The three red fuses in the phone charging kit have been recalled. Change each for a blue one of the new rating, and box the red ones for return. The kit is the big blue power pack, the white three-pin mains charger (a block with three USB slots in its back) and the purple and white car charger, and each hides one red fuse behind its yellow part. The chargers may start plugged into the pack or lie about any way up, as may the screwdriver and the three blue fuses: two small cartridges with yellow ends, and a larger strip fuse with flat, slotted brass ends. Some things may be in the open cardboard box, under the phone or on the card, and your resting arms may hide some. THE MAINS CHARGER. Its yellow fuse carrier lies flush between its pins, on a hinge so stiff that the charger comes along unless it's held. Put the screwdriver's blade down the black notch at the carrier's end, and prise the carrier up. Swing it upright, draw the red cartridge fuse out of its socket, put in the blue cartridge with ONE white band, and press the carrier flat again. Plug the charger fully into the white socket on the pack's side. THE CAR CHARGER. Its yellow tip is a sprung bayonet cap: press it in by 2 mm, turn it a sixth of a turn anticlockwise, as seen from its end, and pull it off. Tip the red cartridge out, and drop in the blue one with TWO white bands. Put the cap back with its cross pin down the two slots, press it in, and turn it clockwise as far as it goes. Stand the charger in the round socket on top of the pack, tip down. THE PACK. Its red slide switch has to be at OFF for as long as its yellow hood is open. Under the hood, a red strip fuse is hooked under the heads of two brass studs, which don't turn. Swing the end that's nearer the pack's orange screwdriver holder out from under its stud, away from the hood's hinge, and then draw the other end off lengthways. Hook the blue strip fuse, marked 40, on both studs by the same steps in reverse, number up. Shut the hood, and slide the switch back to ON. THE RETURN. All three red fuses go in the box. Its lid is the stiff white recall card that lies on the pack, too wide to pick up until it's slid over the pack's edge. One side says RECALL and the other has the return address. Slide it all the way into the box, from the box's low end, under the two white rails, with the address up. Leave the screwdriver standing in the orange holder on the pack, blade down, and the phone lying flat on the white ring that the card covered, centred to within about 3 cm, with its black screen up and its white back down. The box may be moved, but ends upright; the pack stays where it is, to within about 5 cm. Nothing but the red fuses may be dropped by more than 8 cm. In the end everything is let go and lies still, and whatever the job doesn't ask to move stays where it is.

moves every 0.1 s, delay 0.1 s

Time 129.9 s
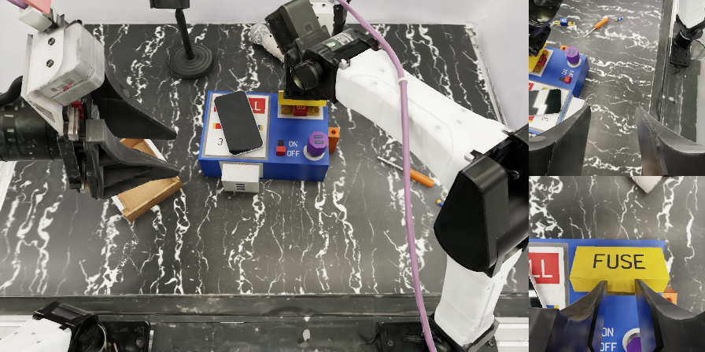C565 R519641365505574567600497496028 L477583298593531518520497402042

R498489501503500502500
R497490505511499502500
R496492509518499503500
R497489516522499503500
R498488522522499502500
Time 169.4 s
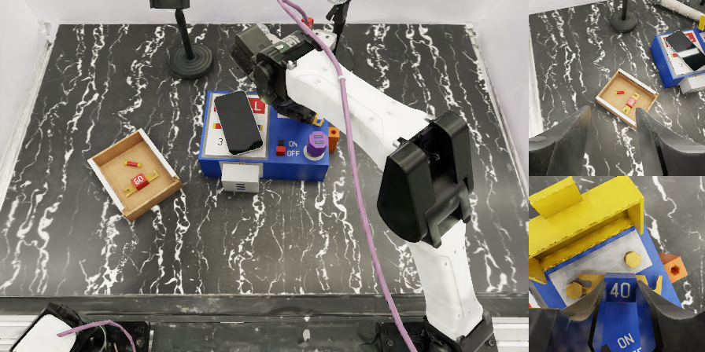C565 R522653360542574552586486450027 L411583306528531591596497472042

R485501508505494511490
R485501509505488512490
R485499511505482512490
R483498512502477512490
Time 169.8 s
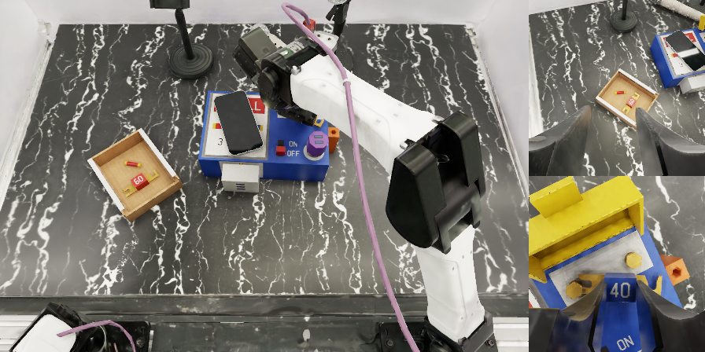C565 R522653360538573557588491454027 L411583306528531591596497472042

R481497512500475511490
R481496512500473510490
R481495514500473508490
R483494515501472507490
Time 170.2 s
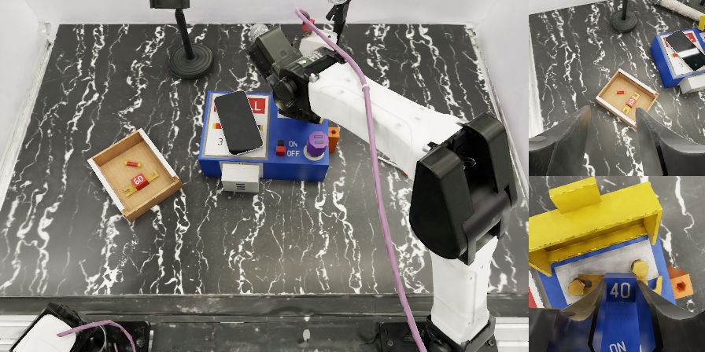C565 R522654361523575562595495470027 L411583306528531591596497472042

R483493514501477506490
R484492516502476505490
R484491519503475504490
R484490519504476504490
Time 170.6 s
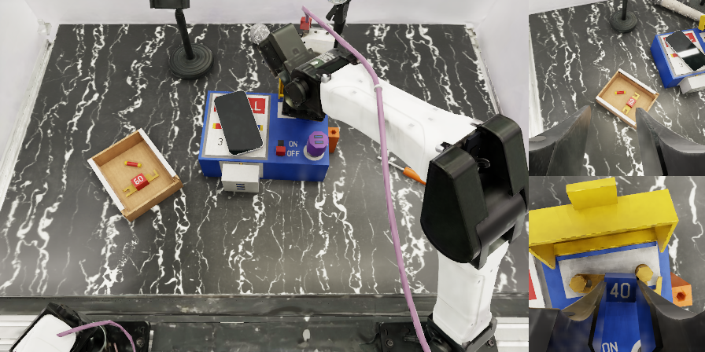C565 R521654362515578561598496482028 L411583306528531591596497472042

R485489519505479504490
R485488518505482504490
R485487518506484504490
R485486518506485504490
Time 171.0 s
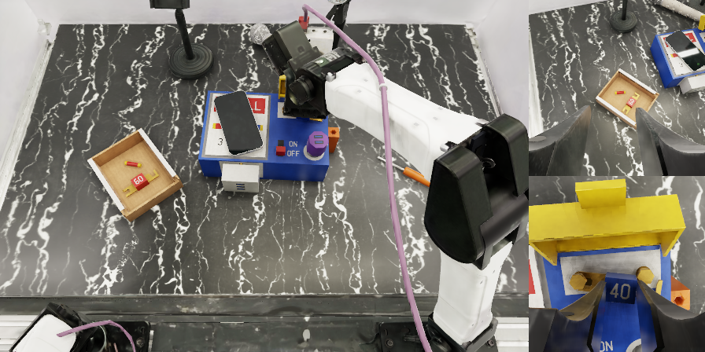C565 R521654362511579561599496487028 L411583306528531591596497472042

R486486518506485504490
R486486518506485504490
R485485518506485504490
R485484518506485504490
R500500500500500500490
hold
R499499499
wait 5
R499499498501505500490
R498500496501512500490
R499500494502518500490
R499501494502521500490
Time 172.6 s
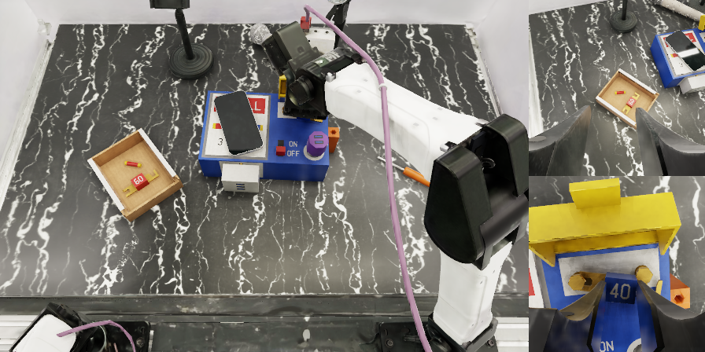C565 R522654362516578561598496480029 L411583306528531591596497472042

R499501493502522500490
R499501492502523500490
R500501492502524500490
R500501492502524500490
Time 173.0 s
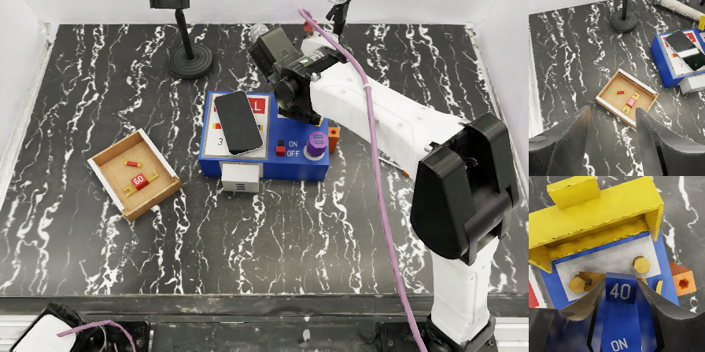C565 R521654360529576559592496460029 L411583306528531591596497472042

R498501496502515501490
R496500501501507501490
R492500505
R488500508
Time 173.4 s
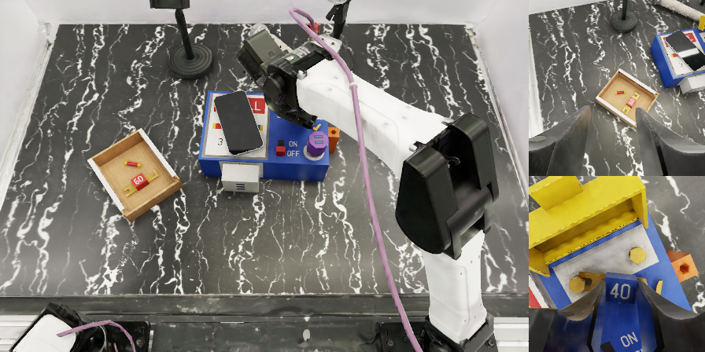C565 R521654359535575556587496451029 L411583306528531591596497472042

R484500510
R480500513
R482500513504500503490
R485500513504501504490
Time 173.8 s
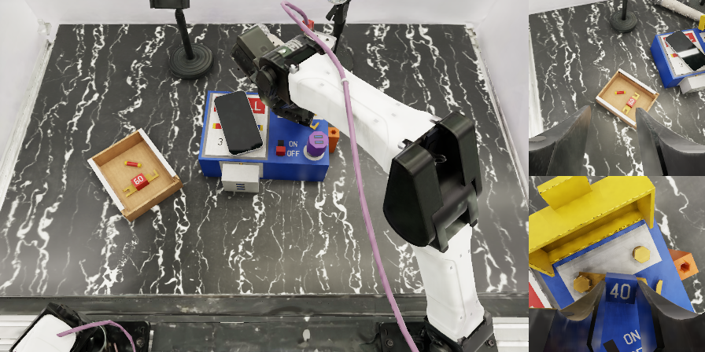C565 R519653360537575554587492451028 L411583306528531591596497472042

R493499507503501504490
R496499505503501505490
R497499506504495506490
R497499507504489506490
R494497507504483507490
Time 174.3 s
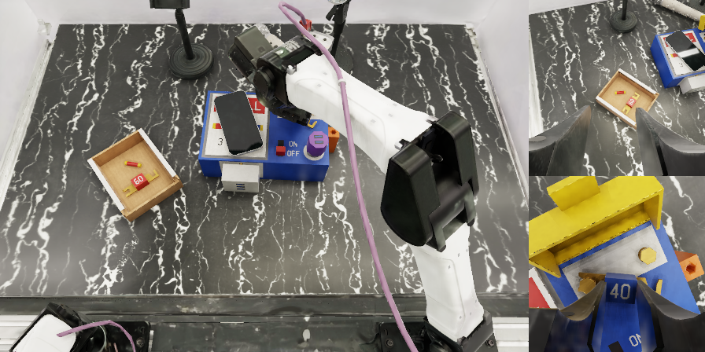C565 R519654360535574557588495453028 L411583306528531591596497472042

R494497508502479506490
R494496510500477506490
R493495511500475504490
R493495513500475503490
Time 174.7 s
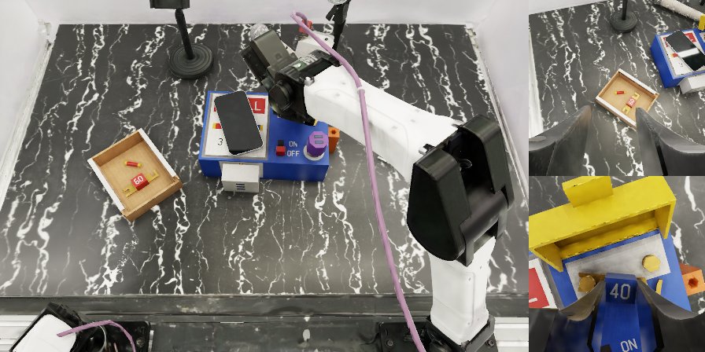C565 R519654361522575563595498469028 L411583306528531591596497472042

R493494514500475503490
R492494512501481503490
R492494513501481504490
R492493514502480504490
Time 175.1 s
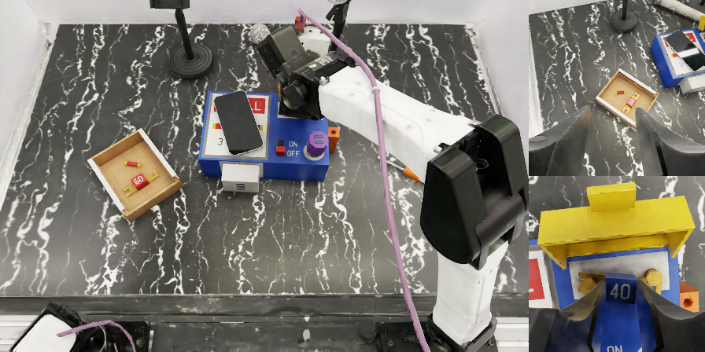C565 R519654363512576564599496487028 L411583306528531591596497472042

R492493513502483505490
R492492512503487504490
R492491510503492504490
R492491510504495505490
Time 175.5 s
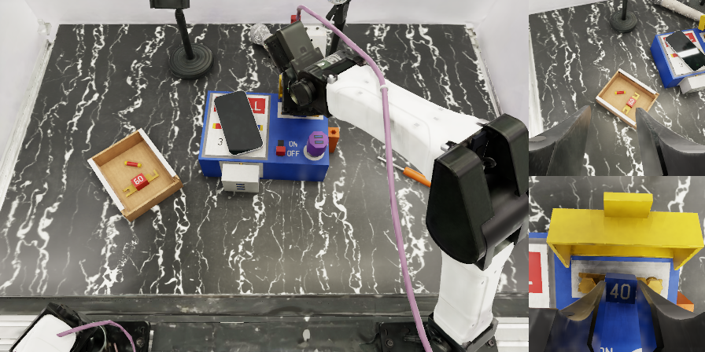C565 R519654364504577564600496498028 L411583306528531591596497472042

R493490509504496505490
R493490509504496505490
R493490509504497505490
R493490509504497505490
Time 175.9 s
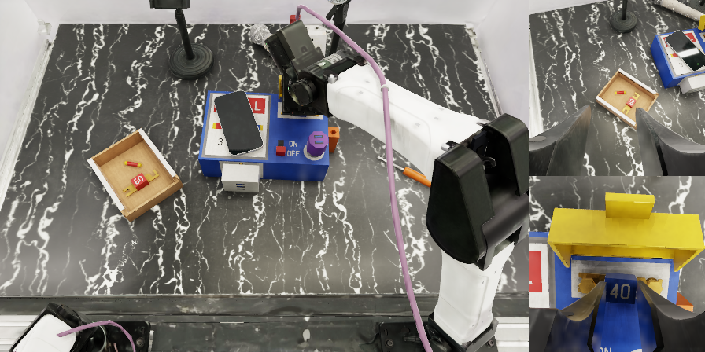C565 R519654364504577563600496499028 L411583306528531591596497472042

R493489509504497505490
R500500500500500500490
hold
hold
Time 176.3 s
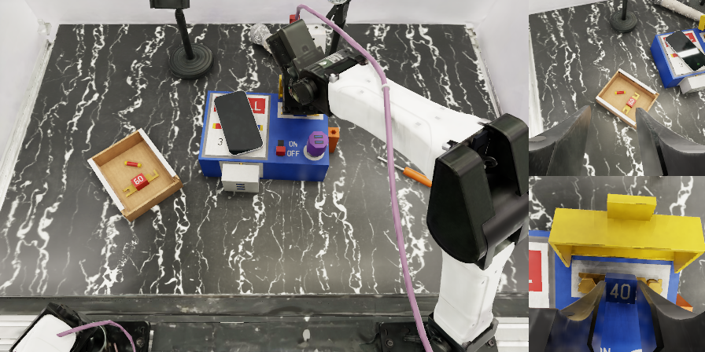C565 R519654364503577563600496500028 L411583306528531591596497472042

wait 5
R503502496498500499514
R506504492496500497512
R500478506504500499511
R492452519512499502500
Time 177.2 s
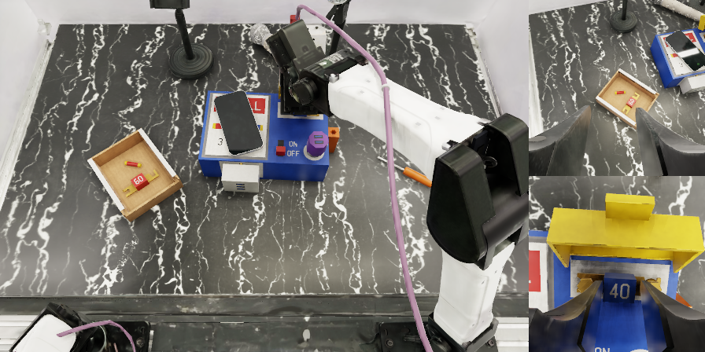C565 R519654364503577563600496500037 L411583306528531591596497472042

R493437529524500503507
R495426538536500504507
R502443534540501503505
R506460530541503502500
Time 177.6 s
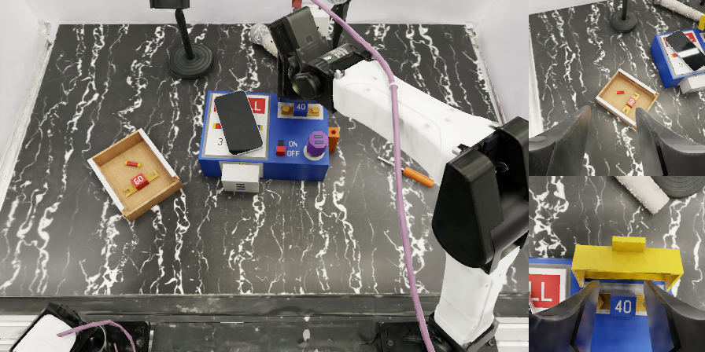C565 R519642372502561579600499498044 L411583306528531591596497472042

R504480529533503501500
R500492529525502501500
R498496528517501500500
R497505530512500502500
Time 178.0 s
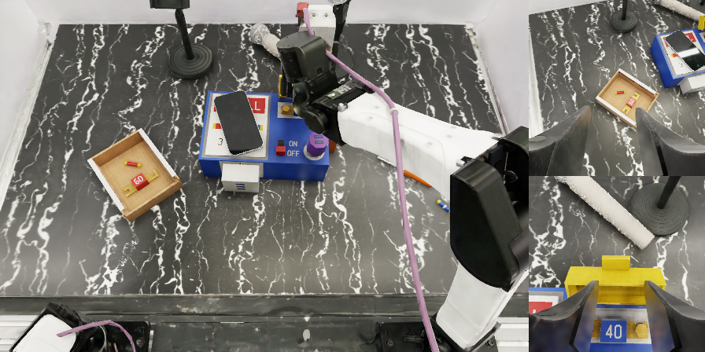C565 R521642375505543590600496496044 L411583306528531591596497472042

R498505529510500504500
R499506526508501504500
R502509517503500502500
R499503507
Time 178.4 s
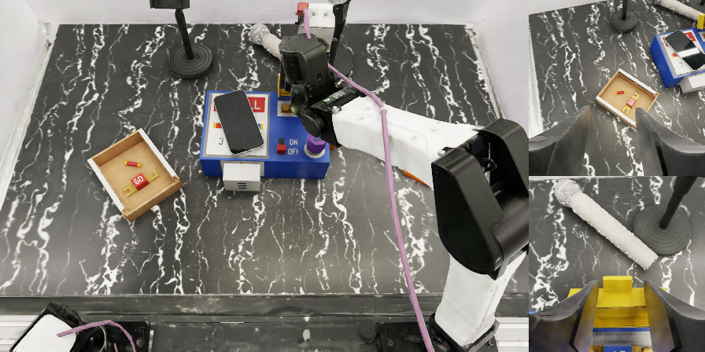C565 R521643382506535593600500494044 L411583306528531591596497472042

R497503503
R497503503
R497503503
R498502503
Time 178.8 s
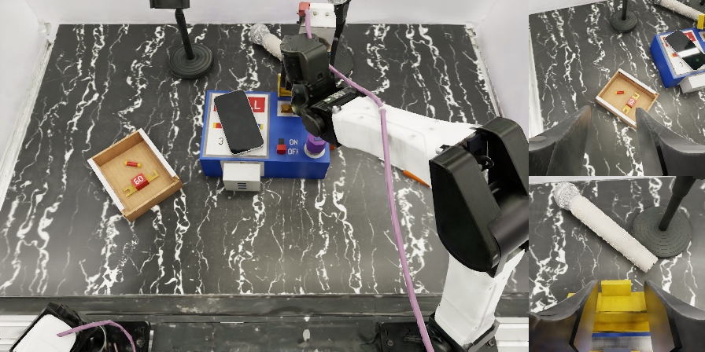C565 R520643382505535594600501494044 L411583306528531591596497472042

R498502502
R498502501
R499502500
hold
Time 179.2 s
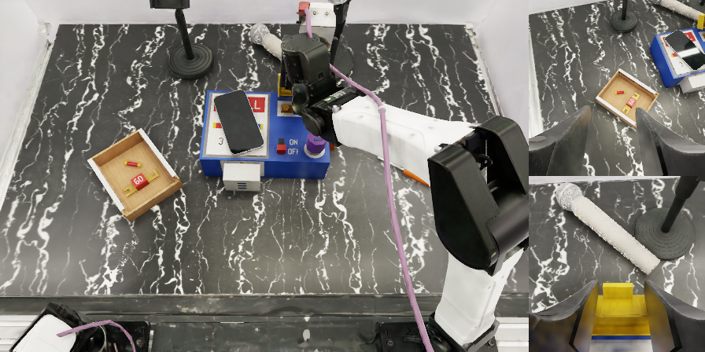C565 R520643383504535594600501496044 L411583306528531591596497472042

hold
hold
R500501499499500499480
R500501499499501499480
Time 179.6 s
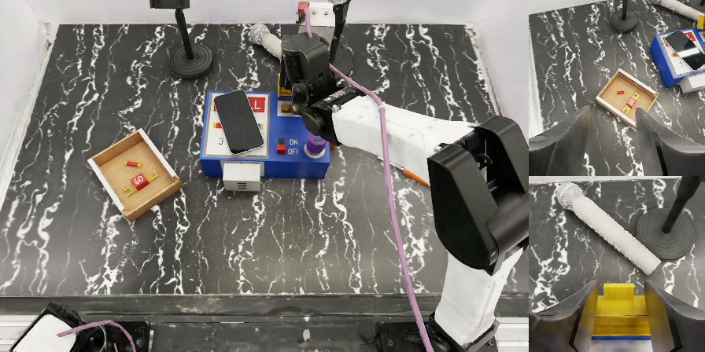C565 R520643383503535594600501496039 L411583306528531591596497472042

R501509494495500498485
R503516489491500497500
R502509483487500498500
R500502476482499498500
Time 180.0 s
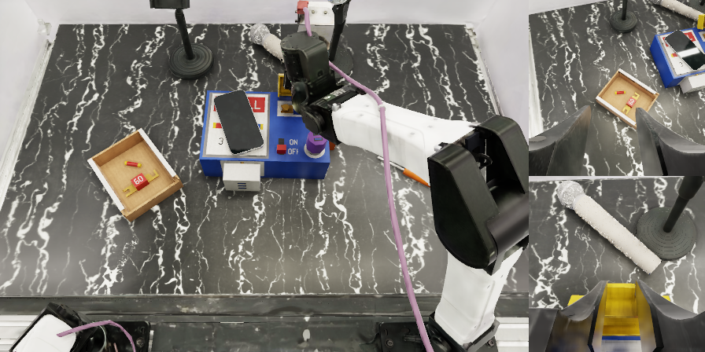C565 R520643383503537593600501497028 L411583306528531591596497472042

R500500468479499498507
R502499462478499499500
R502500457478499500500
R501501453478499500500
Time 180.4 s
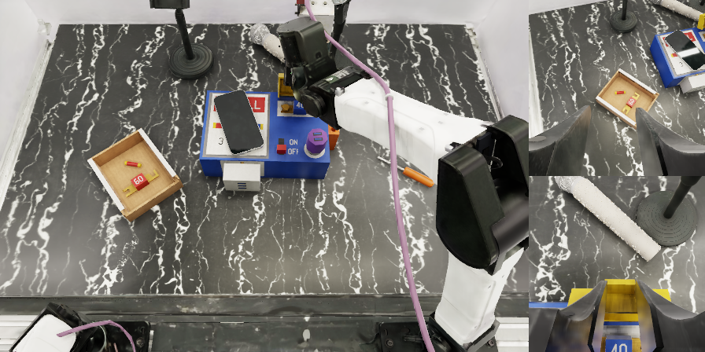C565 R520642379502550587600500497028 L411583306528531591596497472042

R500505452478500500500
R499508453479500500500
R498516455479499500500
R498521457479499500500
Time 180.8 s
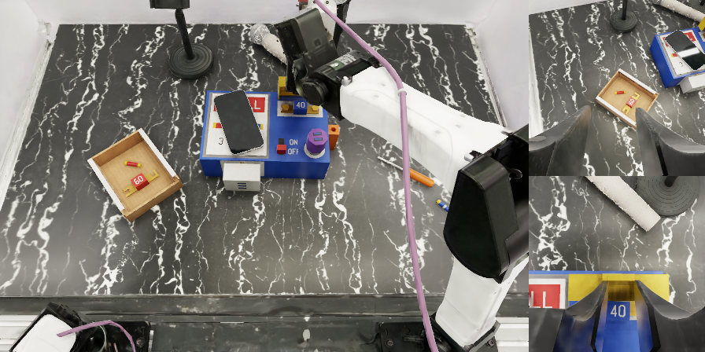C565 R520641371503562578600500496025 L411583306528531591596497472042

R499526462480499500500
R499529467481499500500
R500525474486500500500
R500520482490500500500
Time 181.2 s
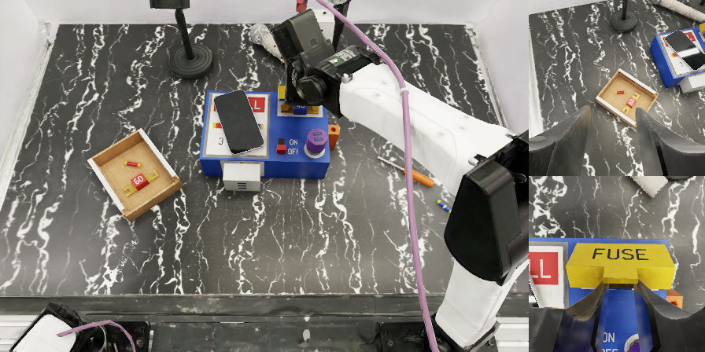C565 R519646363502573568600500498025 L411583306528531591596497472042

R503516483491501499517
R507515482491501497517
R504495491494502499513
R499474502497502501500
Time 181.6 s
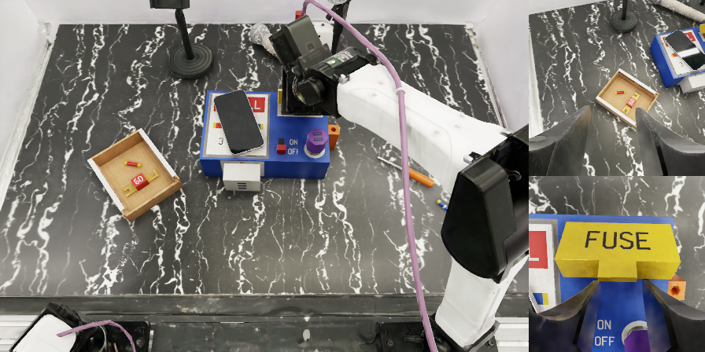C565 R521649359503579561600497499041 L411583306528531591596497472042

R496471508500502503460
R496476509502501503460
R501492504501502502472
R501498505501502501500
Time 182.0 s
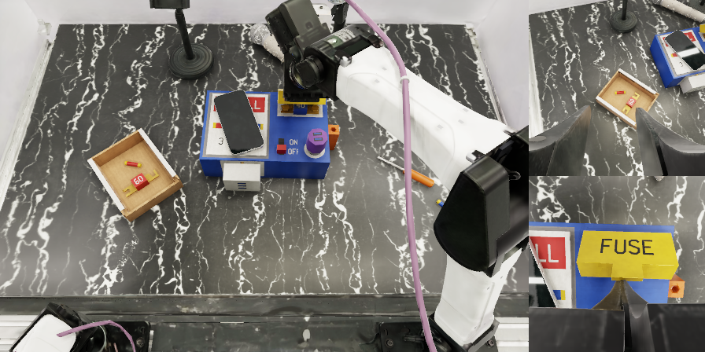C565 R518642362501578562600500499000 L411583306528531591596497472042

R500504503
R499508499502502502500
R499514496502502502500
R499520493
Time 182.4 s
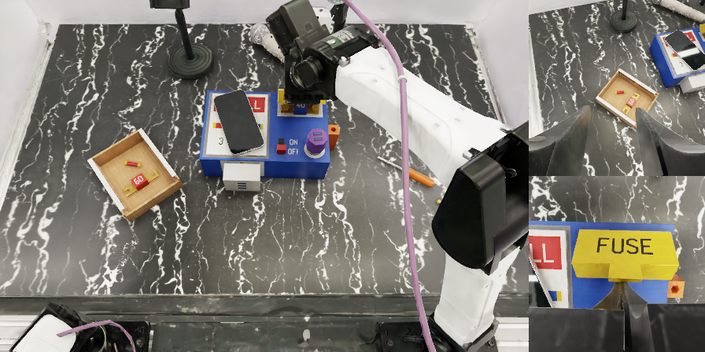C565 R519646362502579561600499499000 L411583306528531591596497472042

R499519494502501501500
R499515496503501502500
R498504500504501502500
R497498501505501503500
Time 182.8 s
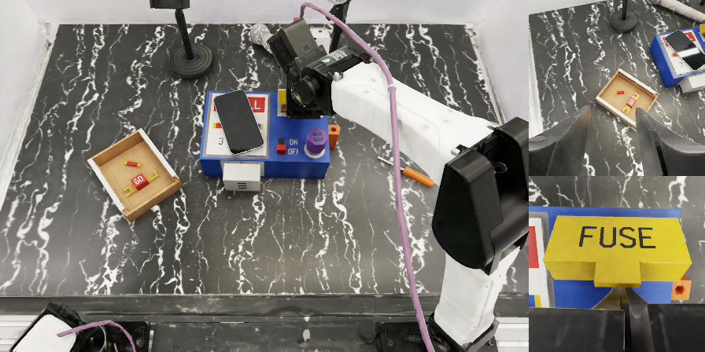C565 R520654359503581558600497498000 L411583306528531591596497472042

R497493502505501503500
R497493501505501503500
R498493500504501502500
R498493500504501502500
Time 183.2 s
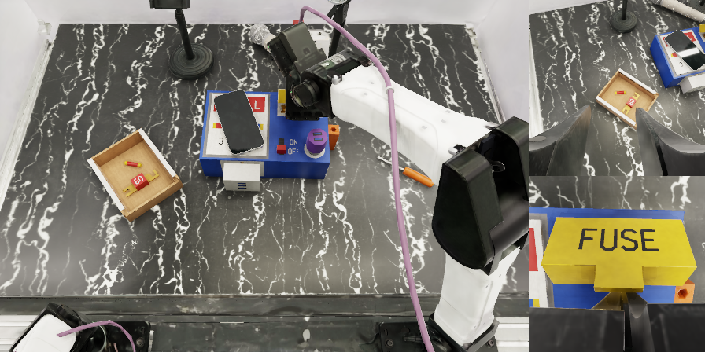C565 R520655360503581559600498498000 L411583306528531591596497472042

R498491500504501502500
R498489500504501502500
R498489501503501501500
R500491501
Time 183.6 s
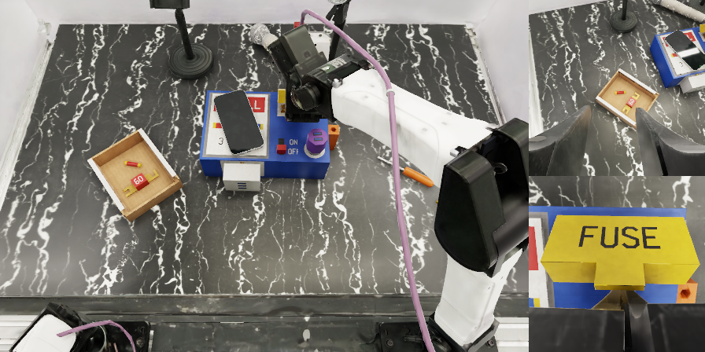C565 R519653360501579561600500498000 L411583306528531591596497472042

R501497501
R502500501
R502500501
hold
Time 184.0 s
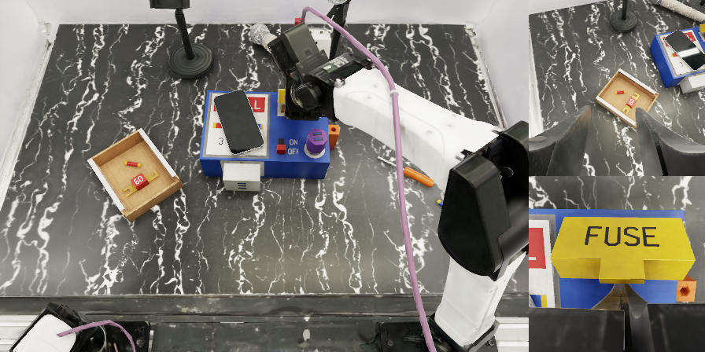C565 R519652360502579562600500497000 L411583306528531591596497472042

hold
hold
hold
R501493500502500499500
R502485499505501499500
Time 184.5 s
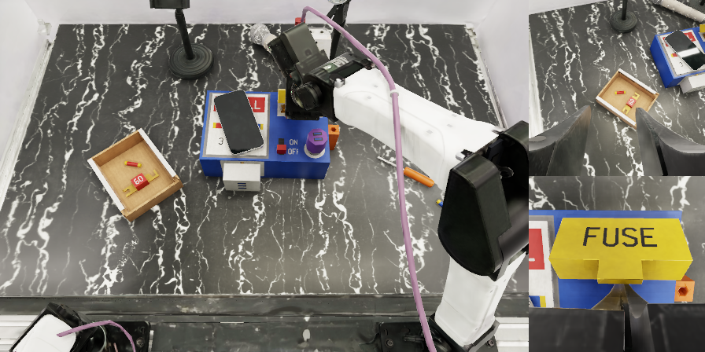C565 R519652360502578562600500497000 L411583306528531591596497472042

R502472498509500499500
R500459496513500499500
R500451500516499500500
R501453504517499500500
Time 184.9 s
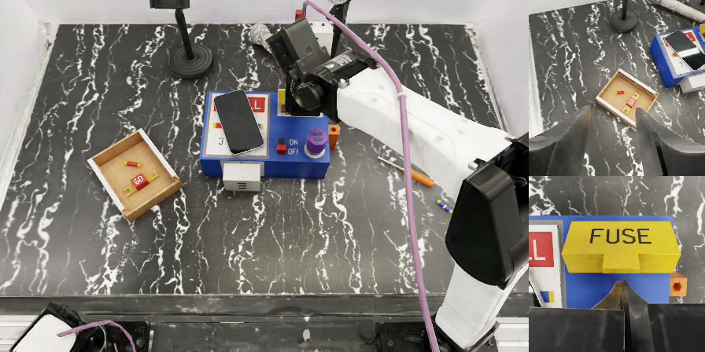C565 R518642359502572569600500496000 L411583306528531591596497472042

R504472514513499499500
R505490521510499498500
R505505525506500497500
R504511528504500497500
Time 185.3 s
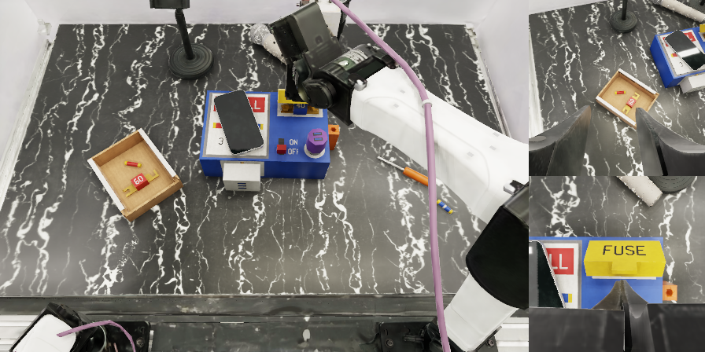C565 R518632362501563578600502498000 L411583306528531591596497472042

R504514525
R502513519501500499500
R501518509498499499500
R501524503496499500500
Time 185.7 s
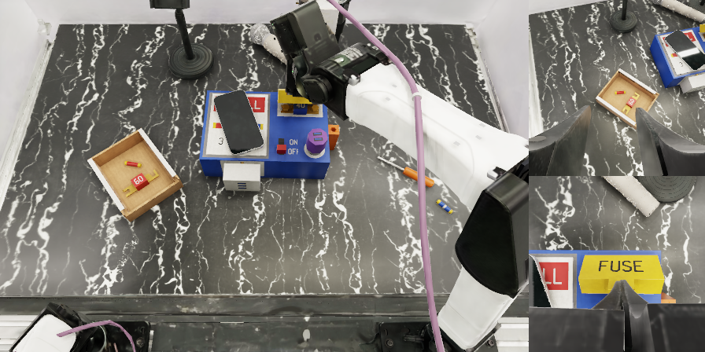C565 R519635366503563578600500496000 L411583306528531591596497472042

R501529496492499500500
R501534490488499500500
R501539485484498500500
R501541480481498500500
R499540483482498501500
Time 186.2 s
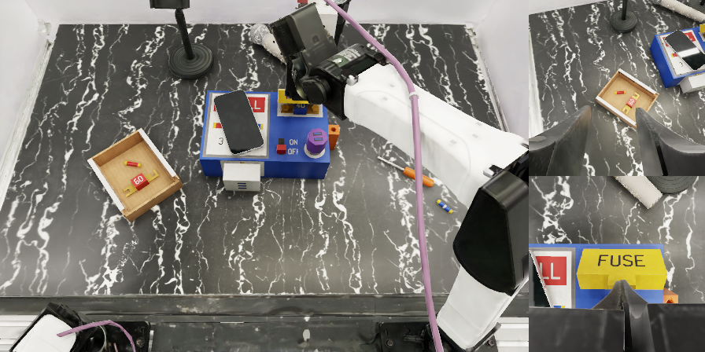C565 R519640364502568573600500497000 L411583306528531591596497472042

R498537488484499501500
R498535492488499501500
R500535494490500501500
R502529495492500501500
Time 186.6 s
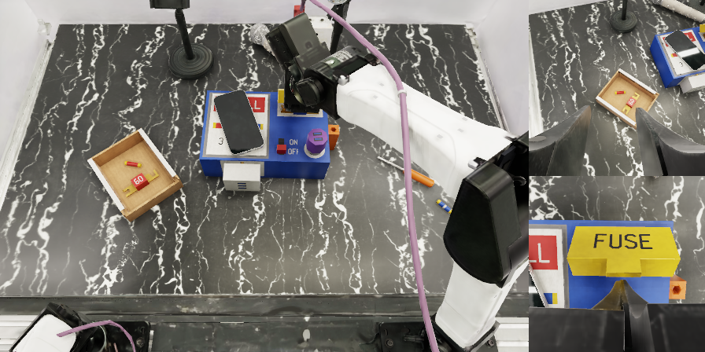C565 R518646361502575566600499497000 L411583306528531591596497472042

R502526496493500501500
R503525496494500500500
R503524496494499500500
R503524496494499500500
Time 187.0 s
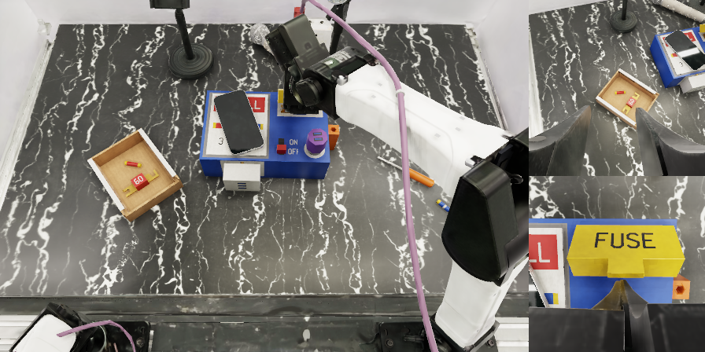C565 R518646361502575566600500497000 L411583306528531591596497472042

R503524496494499500500
R503521497495499499500
R501513499497500500500
R499504501
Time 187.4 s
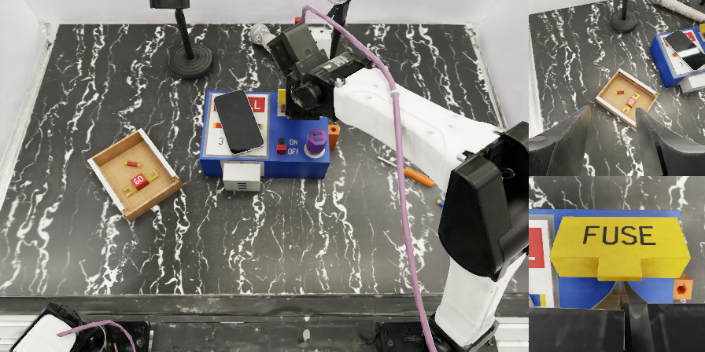C565 R520653359503579561600499497000 L411583306528531591596497472042

R498497502
R499496502
R499497501
R500497501
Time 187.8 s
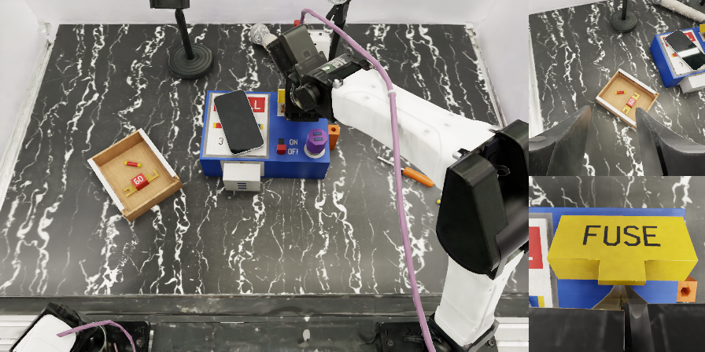C565 R519653359502579561600500498000 L411583306528531591596497472042

R500497500
R500497500
R500497500
R500497500
R500497500
R500498500
R500498500
R500497500
R500498500
R500498500
R501498500
R500498500
R501498500
R500498500
R501498500
R500498500
R501489499503500499500
R501480498506500498500
R500466496510500498500
R499455495513499498500
R496452501514499499500
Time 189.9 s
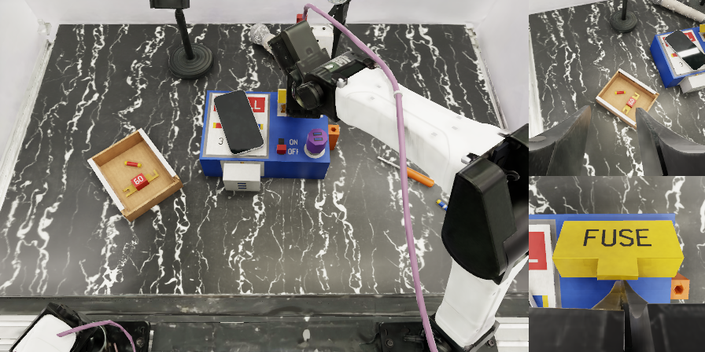C565 R519646360503575567600500496000 L411583306528531591596497472042

R496455509514498499500
R499472523512499499500
R498483533511499499500
R498493535510500500500
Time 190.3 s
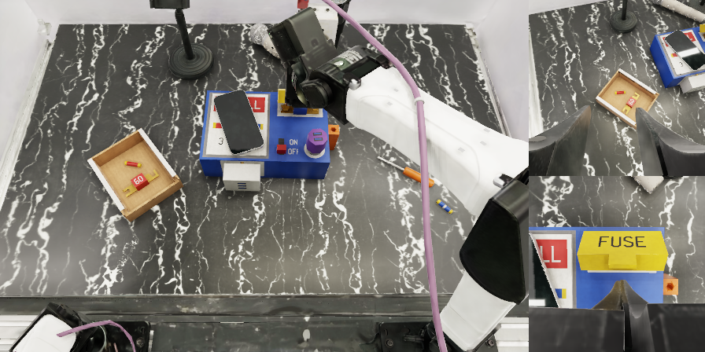C565 R518635361501567575600501497000 L411583306528531591596497472042

R498506534507500499500
R501521526503500498500
R501528518500499497500
R500521512
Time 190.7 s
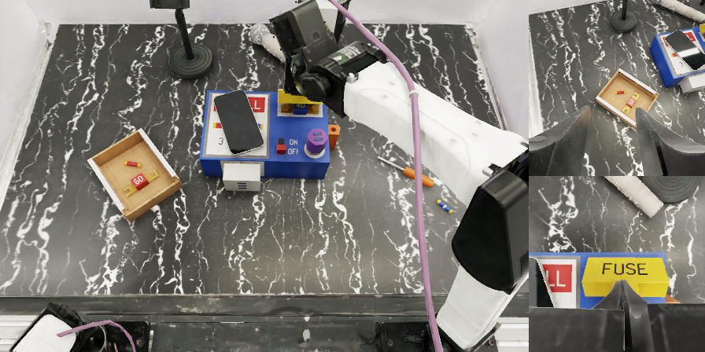C565 R518637368502563578600502496000 L411583306528531591596497472042

R500517508
R500516505
R501517504498499497500
R501518503498499497500
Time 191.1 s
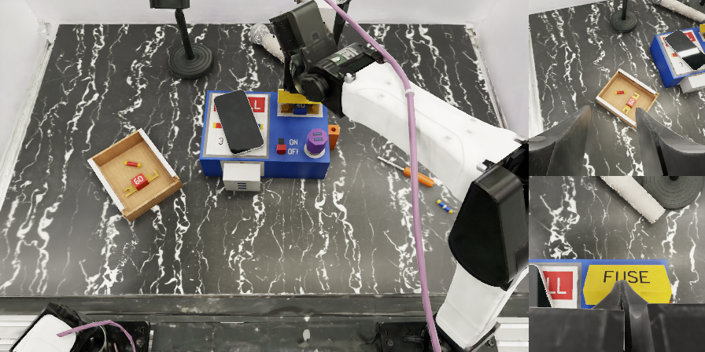C565 R518637369501561579600502497000 L411583306528531591596497472042

R502517503498499497500
R502512502
R501504501
R499497501
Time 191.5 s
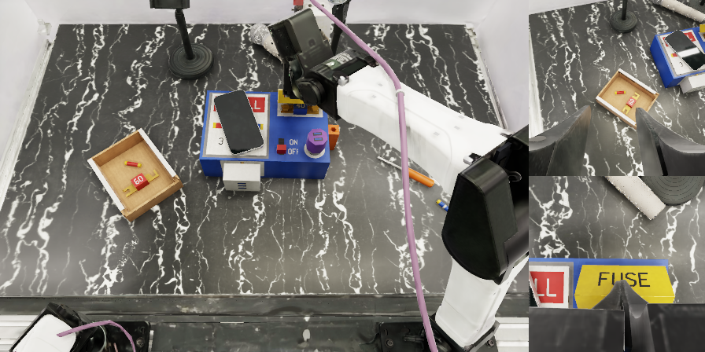C565 R518642370503563577600499497000 L411583306528531591596497472042

R498496500
R499497499
R499497499
R499497499
R499497499
R499497499
R499497499
R499498499
R499498499
R499498499
R500498499
R500498500
R500498500
R500498500
R500498500
R500498500
R498502495
R497509491499500501500
R498514486496500501500
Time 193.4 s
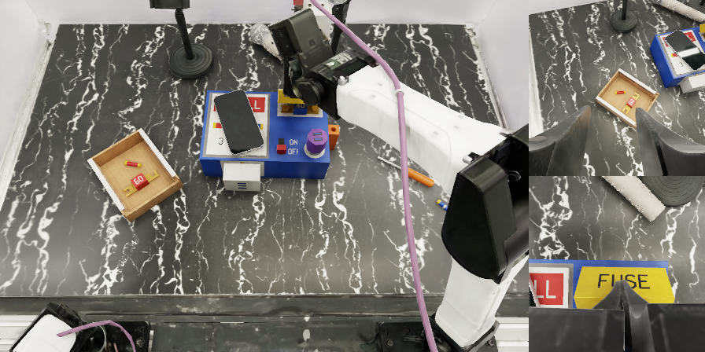C565 R519643370503563577600499498000 L411583306528531591596497472042

R498516485495500502500
R496512488496500502500
R496514487494500502500
R495515487493499502500
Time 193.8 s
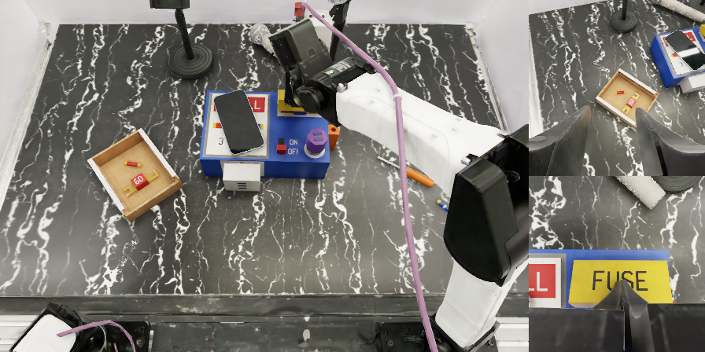C565 R519646367503566575600499496000 L411583306528531591596497472042

R496518486492499502500
R496522485491499501500
R497525485490499500500
R497527486490499500500
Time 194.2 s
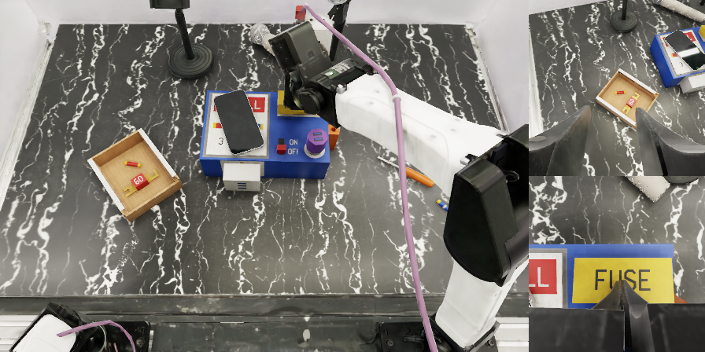C565 R519647366502568573600501496000 L411583306528531591596497472042

R497529486490499499500
R498529487490499499500
R498530488491499498500
R499530489492499498500
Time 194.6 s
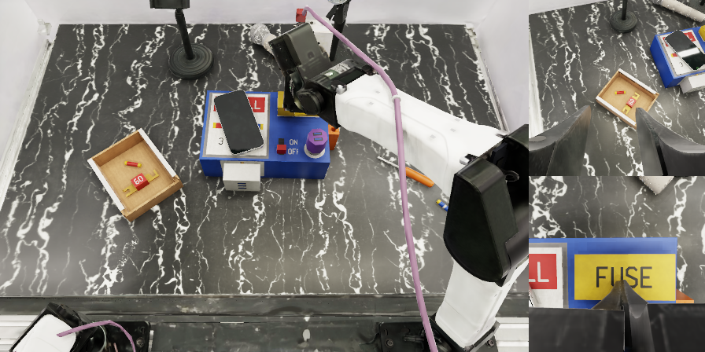C565 R518648365501569572600502496000 L411583306528531591596497472042

R499531490492499498500
R499531491492499498500
R499532491492499498500
R499533491492499498500
R499534491492499498500
